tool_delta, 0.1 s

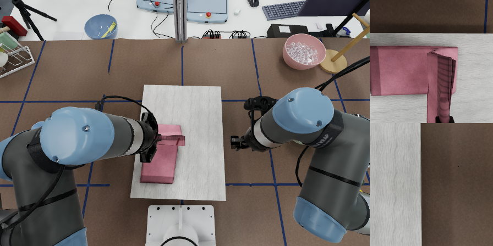R 197 577 123, 0 100 0, 100 0 -3, 52. L -87 514 140, 19 95 25, 3 -26 96, 12. Camera 797, 0 94 34, 100 0 0

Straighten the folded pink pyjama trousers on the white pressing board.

R500500500500500500500 L508402538485499502488
